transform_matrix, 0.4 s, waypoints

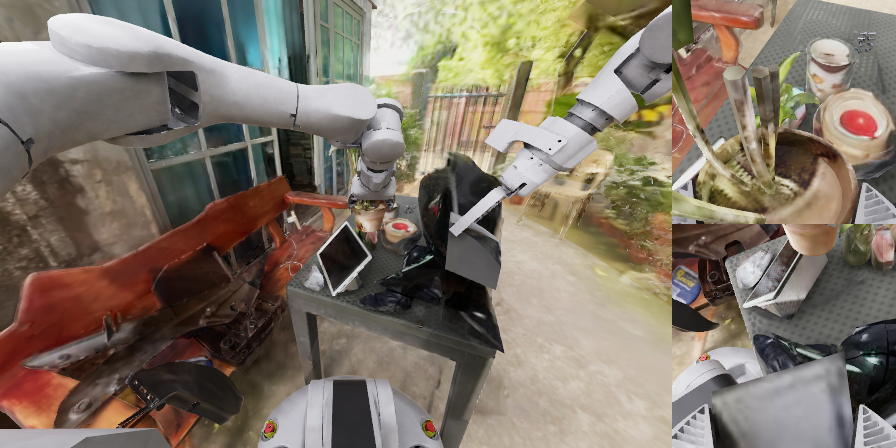R 247 -256 296, 23 46 -86, 72 -68 -17, 94. L 439 -72 266, 71 -5 -70, -7 -100 0, 107. Base. Camera -239 23 548, 89 1 -45, 0 -100 -2
right matrix: 0.658 0.716 0.231 0.247 0.573 -0.676 0.464 -0.256 0.489 -0.174 -0.855 0.296; gripper: 0.094
left matrix: 0.702 -0.073 0.709 0.439 -0.049 -0.997 -0.054 -0.072 0.711 0.003 -0.703 0.266; gripper: 0.107
base: 0.000 0.000 0.000

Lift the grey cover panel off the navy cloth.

right matrix: 0.579 0.801 0.152 0.220 0.653 -0.568 0.501 -0.268 0.488 -0.191 -0.852 0.293; gripper: 0.083
left matrix: 0.704 -0.074 0.707 0.447 -0.050 -0.997 -0.055 -0.117 0.709 0.003 -0.705 0.257; gripper: 0.096
